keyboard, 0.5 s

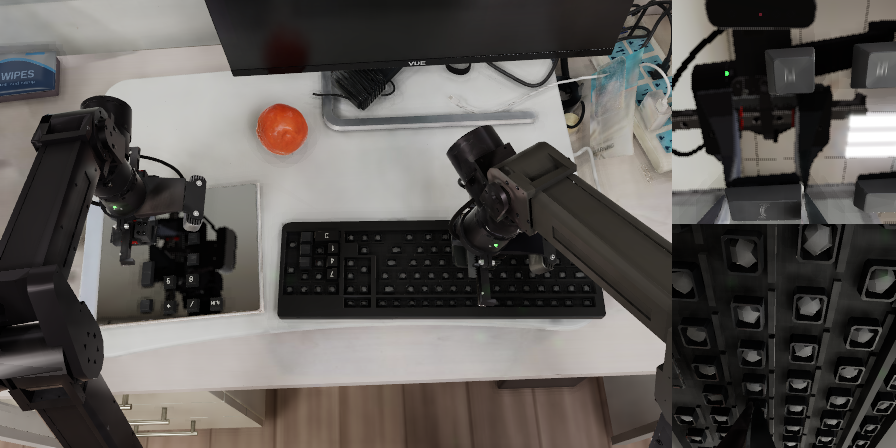R 97 843 311, -24 97 0, -2 0 -100, 0. L -338 843 372, -1 100 -3, 5 -2 -100, 36. Camera 867, -7 91 40, 100 8 0

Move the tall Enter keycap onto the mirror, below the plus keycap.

L> z15
